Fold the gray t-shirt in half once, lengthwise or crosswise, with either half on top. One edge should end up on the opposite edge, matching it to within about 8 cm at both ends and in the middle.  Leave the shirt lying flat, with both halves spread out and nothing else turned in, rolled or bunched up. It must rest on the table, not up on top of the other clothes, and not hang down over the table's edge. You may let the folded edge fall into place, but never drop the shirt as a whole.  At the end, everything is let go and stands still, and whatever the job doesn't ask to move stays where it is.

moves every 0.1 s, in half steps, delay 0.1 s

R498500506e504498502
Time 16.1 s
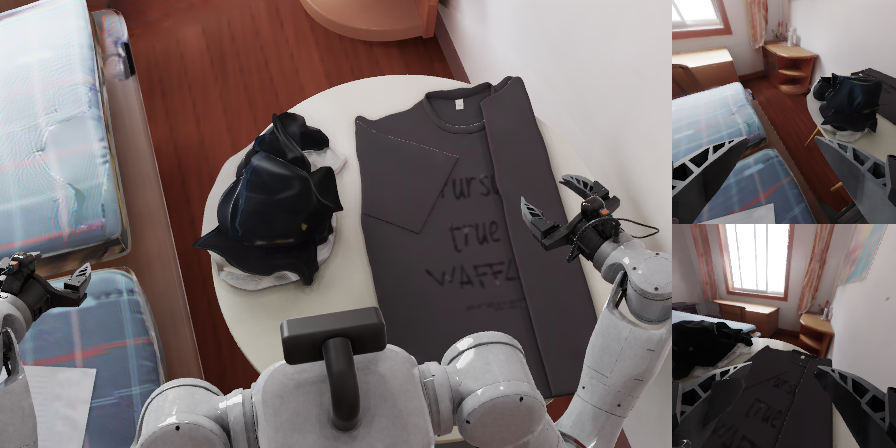C563 R589810425450527583585495553079e589829311 L389814393519558579597501477079e404805273

R493504522498498504500e515494509
R485512543494498508500e529486518
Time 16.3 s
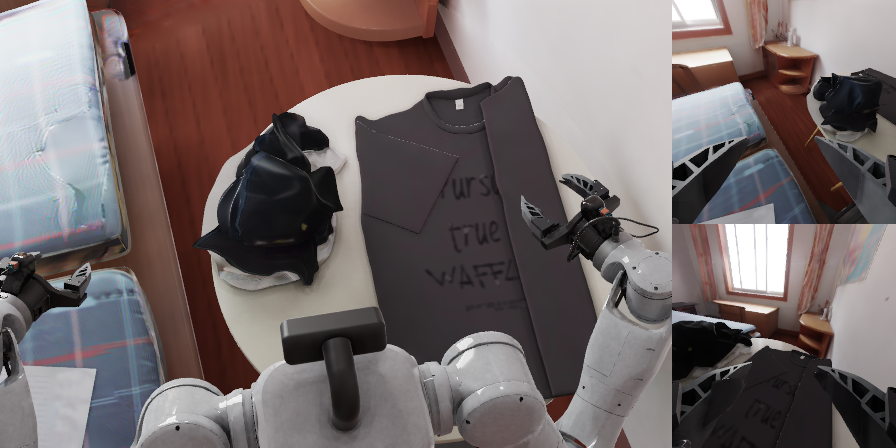C563 R588810427450526582585496553079e591828311 L389814393519558579597501477079e404805273

R480522561490498509500e542478528
R474538572485498509500e550470535
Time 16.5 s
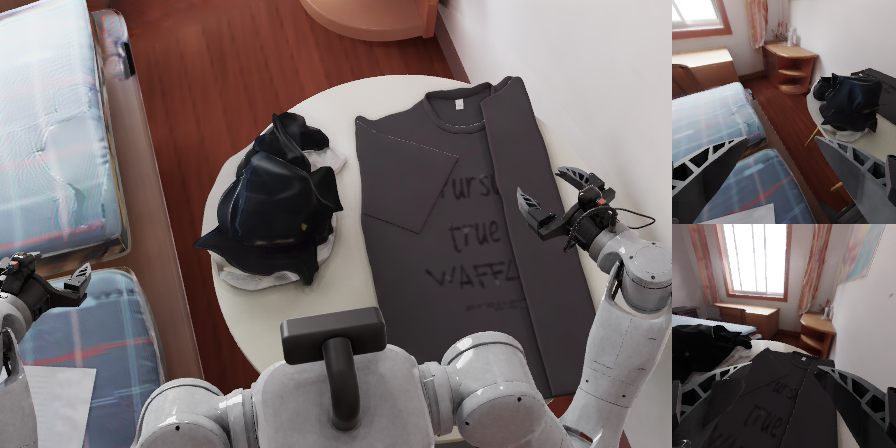C563 R587812433449527582585501553079e595826314 L389814393519558579597501477079e404805273

R476560576476502507500e557460541
R484584573470506502500e559452545
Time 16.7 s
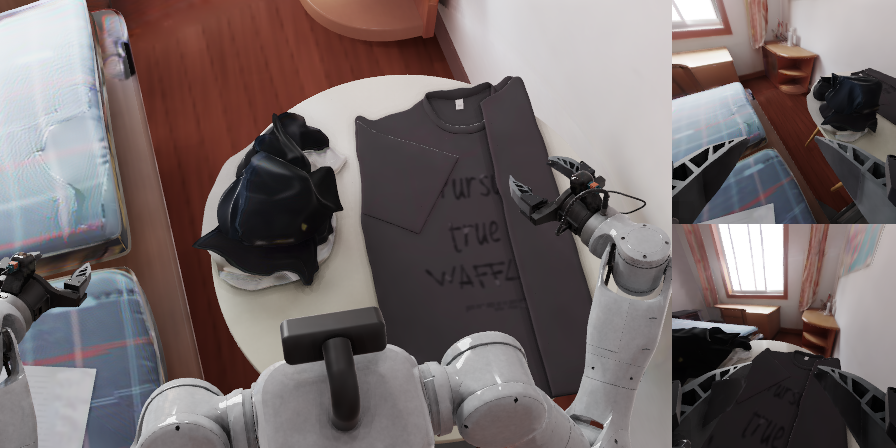C563 R584820443449533580586509551079e602821319 L389814393519558579597501477079e404805273

R498606564464508496500e559446547
R517626551459514490500e555440549
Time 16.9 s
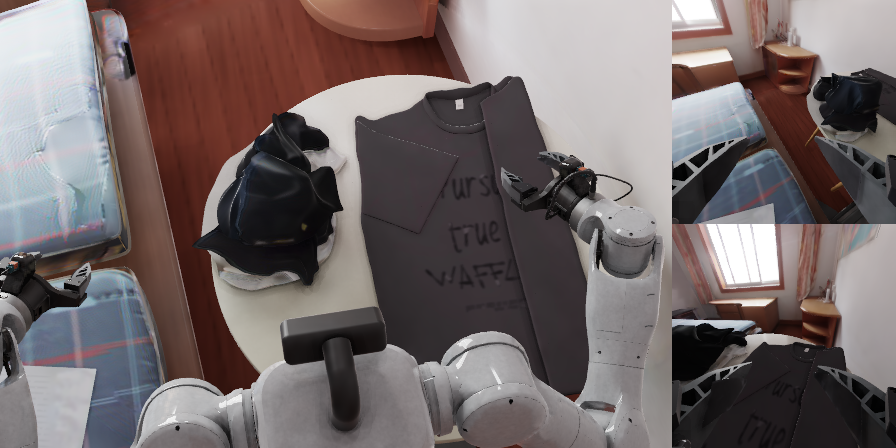C563 R584828449452541577587514547079e606817322 L389814393519558579597501477079e404805273

R542636534457520485500e551436545
R567638510457522479500e545434541
